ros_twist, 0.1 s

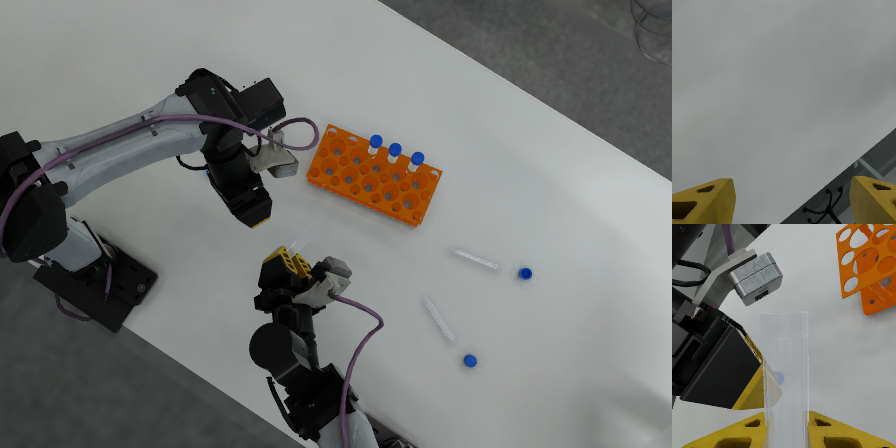R 191 28 158, 67 62 -41, 17 -66 -73, 13. L 219 126 105, -38 -42 -82, -24 -81 53, 52. Camera 211 -50 971, 8 5 -100, 55 -84 0

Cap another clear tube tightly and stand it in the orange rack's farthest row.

right_twist: {linear: {x: 0.014, y: -0.007, z: -0.022}, angular: {x: -0.48, y: -0.21, z: 0.53}}
right_gripper: {position: 0.000}
left_twist: {linear: {x: 0.025, y: 0.106, z: -0.051}, angular: {x: 0.51, y: -0.22, z: 0.41}}
left_gripper: {position: 0.052}
